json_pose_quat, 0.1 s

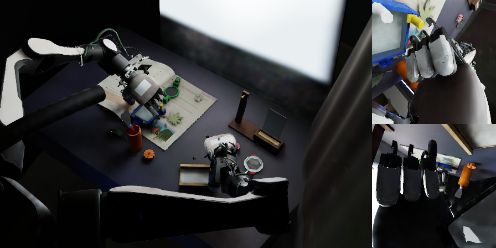R 383 -158 54, -20 31 -93, -84 -54 0, 94, tips 16 130 75, 18 8 85, 9 71 10, 26 66 -2, 39 65 -17. L 465 184 37, -31 0 -95, 3 -100 -1, 95, tips 33 -124 79, 28 -2 84, 25 -66 19, 40 -65 2, 52 -63 -12. Camera -208 -462 1119, 51 36 -79, 58 -82 0
{"right": {"position": [0.383, -0.158, 0.054], "rotation": [0.091, -0.861, 0.472, 0.167], "gripper": 0.094, "thumb": [0.016, 0.130, 0.075], "index": [0.018, 0.008, 0.085], "middle": [0.009, 0.071, 0.010], "ring": [0.026, 0.066, -0.002], "little": [0.039, 0.065, -0.017]}, "left": {"position": [0.465, 0.184, 0.037], "rotation": [0.002, -0.988, -0.015, 0.156], "gripper": 0.095, "thumb": [0.033, -0.124, 0.079], "index": [0.028, -0.002, 0.084], "middle": [0.025, -0.066, 0.019], "ring": [0.040, -0.065, 0.002], "little": [0.052, -0.063, -0.012]}}

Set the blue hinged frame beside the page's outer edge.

{"right": {"position": [0.383, -0.161, 0.052], "rotation": [0.092, -0.862, 0.471, 0.164]}, "left": {"position": [0.465, 0.183, 0.030], "rotation": [-0.001, -0.988, -0.017, 0.157], "gripper": 0.093}}
